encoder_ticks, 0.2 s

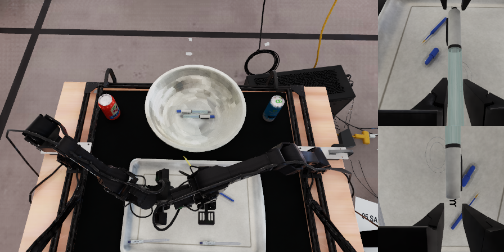R joints 19 134 129 -87 0 19, -148 -41 112, 1 -2 -100, 100 1 1, 17. L joints -29 97 47 10 -23 -18, -148 51 88, 1 -80 -59, -100 0 -1, 13. Camera -307 12 1024, 43 1 -90, 2 -100 0
2269,3568,3512,1062,2046,2264,17,1719,3153,2585,2158,1783,1841,13

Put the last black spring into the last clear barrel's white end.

2270,3548,3483,1071,2043,2266,17,1715,3157,2561,2208,1773,1848,0
